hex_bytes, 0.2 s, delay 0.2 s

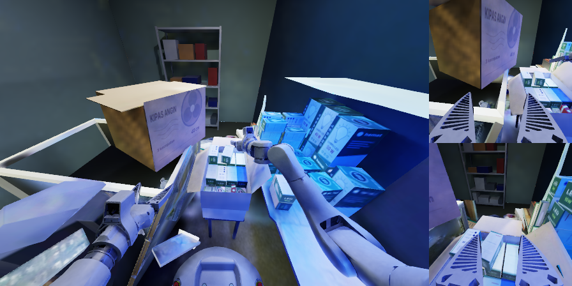R 160 463 658, -7 48 87, 100 0 9, 90. L -233 430 300, 0 35 94, 100 2 -1, 119. Base. Camera 716, 0 58 81, 100 0 0

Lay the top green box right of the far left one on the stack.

7BB7A79387757BF8403C280080080080080080001E800800800
